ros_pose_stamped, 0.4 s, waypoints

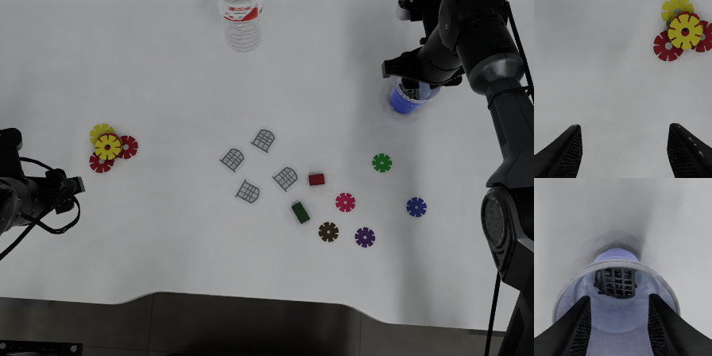R 475 -235 84, 9 1 -100, 16 -99 0, 36. L 240 295 143, 23 10 -97, 36 -93 -1, 57. Camera 104 -22 874, 24 2 -97, 7 -100 0
right_pose: {position: {x: 0.4745, y: -0.2354, z: 0.0845}, orientation: {x: -0.996, y: -0.078, z: -0.045, w: 0.004}}
right_gripper: {position: 0.0356}
left_pose: {position: {x: 0.2400, y: 0.2947, z: 0.1430}, orientation: {x: -0.975, y: -0.181, z: -0.124, w: 0.030}}
left_gripper: {position: 0.0565}

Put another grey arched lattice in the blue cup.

right_pose: {position: {x: 0.4689, y: -0.2305, z: 0.1209}, orientation: {x: -0.993, y: -0.084, z: -0.083, w: 0.008}}
right_gripper: {position: 0.0341}
left_pose: {position: {x: 0.2398, y: 0.2947, z: 0.1431}, orientation: {x: -0.975, y: -0.181, z: -0.124, w: 0.030}}
left_gripper: {position: 0.0566}
